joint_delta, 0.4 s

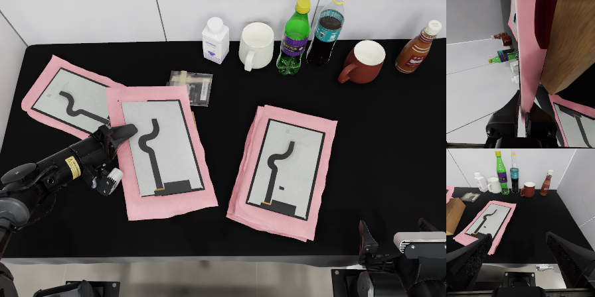R joints -5 -1 -28 1 66 -4, 101 -305 195, 85 -2 -53, -1 -100 3, 100. L joints 9 78 -33 85 -52 49, 324 187 162, 62 -69 -38, -10 41 -91, 5. Camera -11 -3 857, 39 0 -92, -4 -100 -1

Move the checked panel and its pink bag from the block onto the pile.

L500498496493500499495
